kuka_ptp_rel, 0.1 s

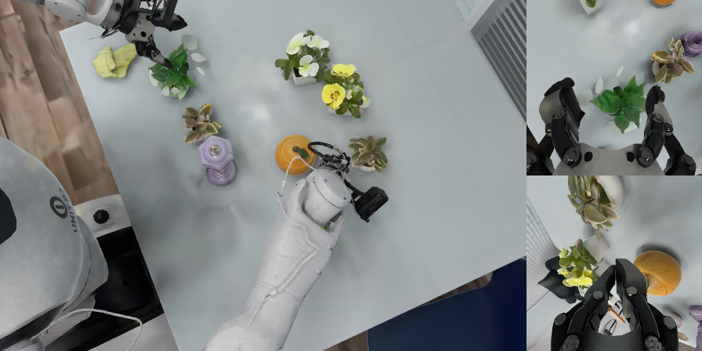R joints -6 -74 -10 -54 108 32 -14, 622 -28 116, 48 37 -80, -78 -25 -58, 0. L joints 33 4 -5 -111 23 -13 -3, 393 357 169, 62 -44 -65, -60 -80 -4, 86. Camera 348 -233 1191, 10 22 -97, 91 -41 0

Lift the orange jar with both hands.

L: PTP_REL {A1 -0.97, A2 -2.53, A3 -1.09, A4 -0.01, A5 -0.78, A6 0.76, A7 -3.82}
L: GRIP(85.5)
